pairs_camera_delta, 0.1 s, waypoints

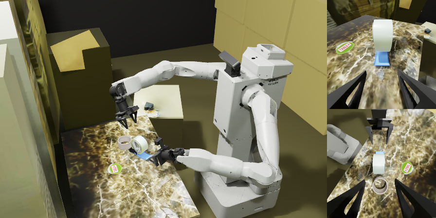R -188 87 1839, 36 90 24, -63 43 -65, 71. L -52 266 1829, -67 11 73, 63 -44 64, 75. Base. Camera 1307, 0 -83 -56

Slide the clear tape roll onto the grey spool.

R: rotation rx=-0.2 ry=+0.1 rz=+0.1 grip=+2 | L: position x=+6 y=+0 z=-2 rotation rx=-0.1 ry=-0.1 rz=-0.5 grip=+1 | base forward=+0 left=+0 turn_left=+0.0
